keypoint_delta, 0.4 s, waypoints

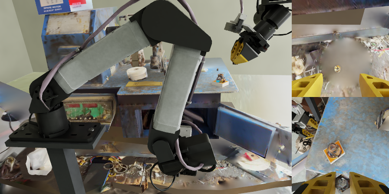R 269 207 725, -71 70 -7, -6 3 100, 14. L 67 460 565, 23 60 77, 96 0 -29, 42. Camera 545, -4 40 92, 100 9 0

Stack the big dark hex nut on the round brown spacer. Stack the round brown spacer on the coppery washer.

R482494482498500506499499496 L494526506497508492507506494
